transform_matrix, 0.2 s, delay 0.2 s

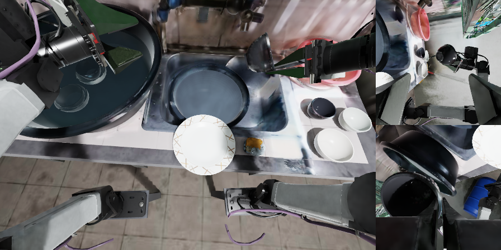R 297 -210 474, 39 55 -74, -85 -10 -52, 5. L 349 114 518, 60 -80 -8, -12 -18 98, 86. Camera 42 4 752, 39 -2 -92, -2 -100 2
right matrix: 0.358 -0.846 0.394 0.297 -0.830 -0.096 0.549 -0.210 -0.427 -0.524 -0.737 0.474; gripper: 0.005
left matrix: 0.794 -0.123 0.596 0.349 0.572 -0.184 -0.799 0.114 0.208 0.975 -0.076 0.518; gripper: 0.086

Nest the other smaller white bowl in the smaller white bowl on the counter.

right matrix: 0.328 -0.856 0.399 0.291 -0.903 -0.160 0.398 -0.265 -0.277 -0.491 -0.826 0.443; gripper: 0.000
left matrix: 0.827 0.025 0.562 0.333 0.540 -0.320 -0.779 0.160 0.160 0.947 -0.278 0.487; gripper: 0.030
